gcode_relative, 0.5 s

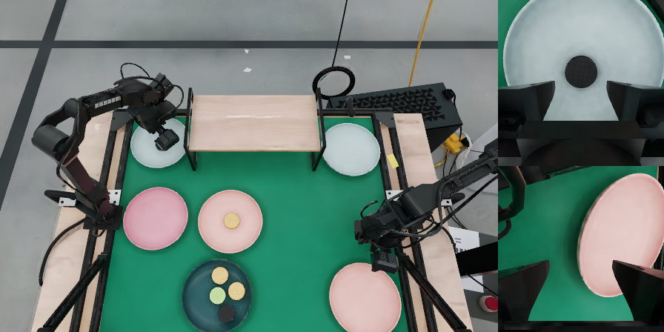R -138 -343 58, -50 12 -86, -83 24 51, 69. L 250 312 60, -2 0 -100, 72 70 -2, 58. Camera -281 8 1018, 41 0 -91, 0 -100 0

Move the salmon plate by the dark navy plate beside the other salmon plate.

T1 G91 G1 X-5.9 Y3.4 Z-5.1 A0.0 B0.0 C0.0 S46.5
T2 G91 G1 X0.0 Y0.0 Z0.0 A0.0 B0.0 C0.0 S59.0
